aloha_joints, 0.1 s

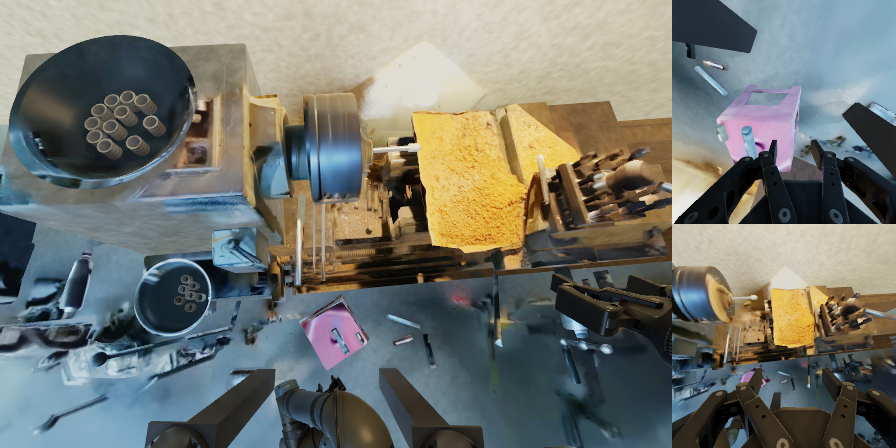R joints -74 -55 -112 -79 82 15, 376 -375 1265, 45 -3 -89, -2 -100 3, 88. L joints -162 -190 -110 31 111 75, 58 -8 363, 31 10 -94, -53 84 -8, 54. Camera 343 -60 1646, 27 2 -96, 1 -100 -1
[-2.828, -3.323, -1.925, 0.540, 1.936, 1.304, 0.62, -1.286, -0.965, -1.948, -1.374, 1.435, 0.257, 1.00]

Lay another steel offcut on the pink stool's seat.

[-2.898, -3.324, -1.960, 0.566, 1.933, 1.235, 0.61, -1.286, -0.965, -1.948, -1.374, 1.435, 0.257, 1.00]
